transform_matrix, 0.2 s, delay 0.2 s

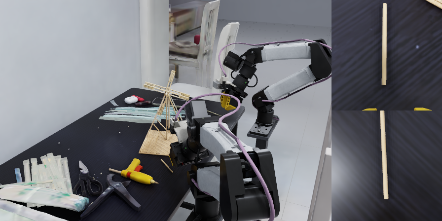R 150 -257 76, 35 39 -85, 74 -67 0, 25. L 139 187 67, 55 -40 -73, -57 -82 1, 20. Camera -256 1015 625, 43 -81 -40, -88 -47 0
right matrix: 0.567 0.744 0.354 0.150 0.633 -0.668 0.390 -0.257 0.527 0.003 -0.850 0.076; gripper: 0.025
left matrix: 0.603 -0.574 0.554 0.139 -0.413 -0.819 -0.399 0.187 0.682 0.012 -0.731 0.067; gripper: 0.020

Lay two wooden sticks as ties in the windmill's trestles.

right matrix: 0.549 0.759 0.351 0.148 0.632 -0.651 0.420 -0.252 0.548 -0.008 -0.837 0.075; gripper: 0.024
left matrix: 0.610 -0.559 0.561 0.140 -0.406 -0.829 -0.385 0.187 0.680 0.007 -0.733 0.068; gripper: 0.021
